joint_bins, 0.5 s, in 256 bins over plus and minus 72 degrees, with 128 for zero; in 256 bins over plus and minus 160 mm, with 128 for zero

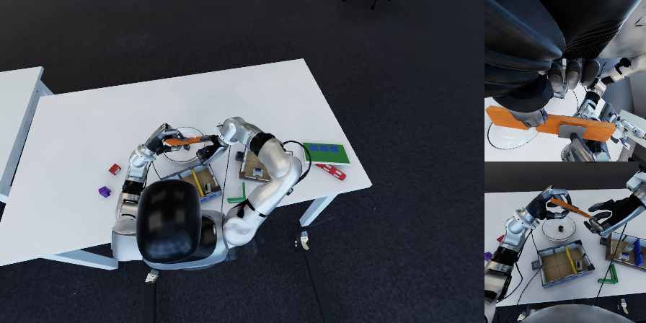R joints -131 -66 132 -6 -110 21 -68, 287 -47 219, 66 70 -27, 59 -26 76, 27, tips -12 -77 133, -12 -117 132, 0 -81 80, 14 -82 76, 29 -85 72. L joints -33 23 -13 16 -9 -43 -25, 298 8 238, -21 -96 -20, 55 -28 79, 13, tips -4 80 131, -8 106 130, 0 80 79, 14 84 74, 31 84 74. Camera -142 -125 831, 50 -6 -87, -14 -99 0

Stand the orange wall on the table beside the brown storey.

132 134 126 133 131 128 130 83 128 128 128 128 128 128 128 128 128 128 128 128 128 128 128 128 128 128 128 128 128 128 0 128 128 128 128 128 128 128 128 128 128 128 128 128 128 128
